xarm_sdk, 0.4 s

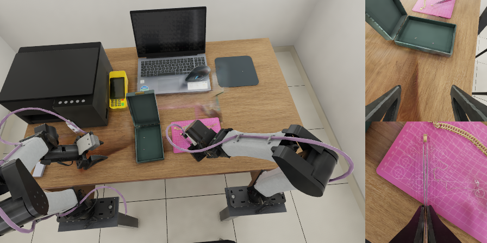R 202 -109 39, 33 24 -91, 59 -81 0, 4. L 199 254 99, 25 -73 -64, -94 -33 1, 60. Camera -112 -42 858, 47 -2 -88, -8 -100 -2
right.set_servo_cartesian([202.3, -109.2, 39.0, 179.7, -23.9, 36.1])
right.set_gripper_position(33)
left.set_servo_cartesian([198.9, 253.9, 98.8, 179.4, -50.1, -70.1])
left.set_gripper_position(569)

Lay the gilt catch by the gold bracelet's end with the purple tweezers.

right.set_servo_cartesian([224.3, -93.4, 46.1, 180.0, -31.6, 35.5])
right.set_gripper_position(14)
left.set_servo_cartesian([199.1, 253.7, 99.1, 179.4, -50.1, -70.1])
left.set_gripper_position(566)
